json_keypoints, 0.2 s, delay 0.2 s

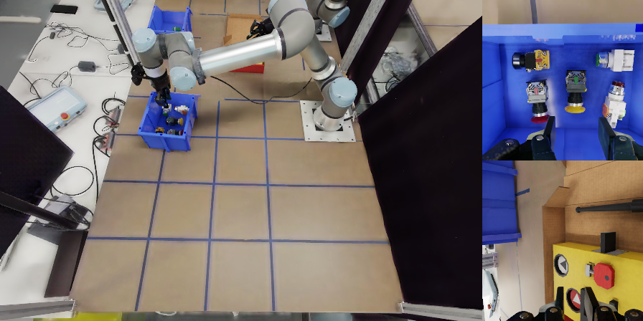R 394 -85 126, 76 -3 -65, -65 2 -76, 23. L 761 416 177, -1 0 -100, -8 -100 0, 44. Camera 465 1133 1020, -3 -46 -89, -100 -1 3
{"right": {"points": [302.7, -82.0, 204.3, 407.7, -85.9, 142.7, 380.1, -84.9, 110.3]}, "left": {"points": [762.1, 415.6, 296.9, 758.5, 383.8, 176.9, 764.0, 447.9, 177.0]}}

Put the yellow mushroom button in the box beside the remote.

{"right": {"points": [297.9, -82.5, 269.9, 407.3, -86.6, 213.3, 371.2, -85.2, 170.9]}, "left": {"points": [762.2, 415.5, 296.9, 758.6, 384.0, 176.9, 764.1, 447.7, 177.0]}}
